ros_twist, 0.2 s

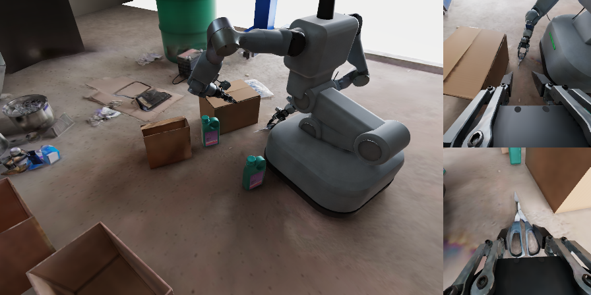R 216 -6 26, 22 73 -65, 96 -29 0, 49. L 243 314 340, -1 -77 -64, -100 -4 6, 39. Camera -709 1080 1105, 60 -43 -68, -58 -81 0

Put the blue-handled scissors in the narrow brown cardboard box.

right_twist: {linear: {x: 0.026, y: 0.102, z: 0.219}, angular: {x: 0.27, y: 0.01, z: 0.12}}
right_gripper: {position: 0.007}
left_twist: {linear: {x: 0.000, y: 0.000, z: 0.000}, angular: {x: 0.00, y: 0.00, z: 0.00}}
left_gripper: {position: 0.039}
